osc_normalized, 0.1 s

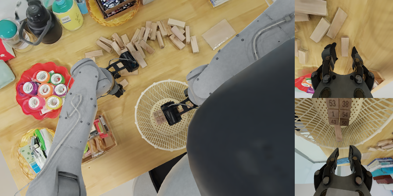R 240 -139 104, 4 -10 -99, 99 -9 5, 31. L 431 59 22, 3 -26 -97, -99 -11 0, 45. Camera 185 83 946, 16 -10 -98, -52 -85 0

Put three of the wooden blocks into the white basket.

[0.041, -0.052, 0.037, 0.078, -0.019, -0.065, 0.47, -0.004, -0.003, -0.004, 0.001, 0.000, -0.007, 1.00]
